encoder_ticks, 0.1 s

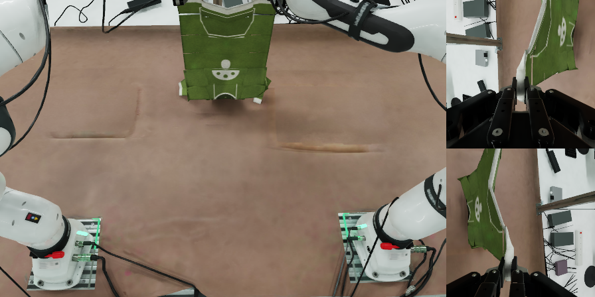R joints 28 -1 11 -94 -13 118 -44, 546 -144 515, 45 14 -88, 89 -8 44, 12. L joints -16 6 -26 -87 16 118 44, 553 94 518, 45 -15 -88, -89 -1 -46, 12. Camera -233 20 1125, 45 -2 -89, -3 -100 1
2371,2037,2171,977,1895,3394,1545,12,1871,2112,1748,1059,2226,3388,2553,12

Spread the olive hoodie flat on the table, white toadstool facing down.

2371,2038,2170,988,1899,3388,1523,0,1867,2120,1746,1074,2229,3379,2543,0
